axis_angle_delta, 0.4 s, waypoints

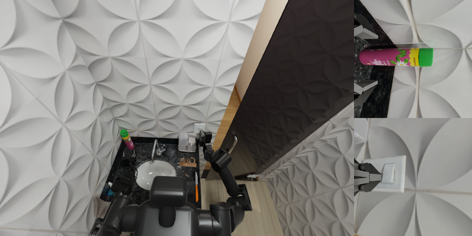R 577 -196 287, 97 14 -22, 15 -99 0, 0. L 454 379 136, 93 34 -13, 34 -94 1, 78. Camera -55 -49 1187, 65 4 -76, 6 -100 -1

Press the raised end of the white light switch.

right position: 0.4 0.0 0.0; rotation: 0.29 -0.15 -0.94 0.2
left position: -0.1 0.0 -0.1; rotation: 0.99 -0.11 -0.04 0.1; gripper: 7.9
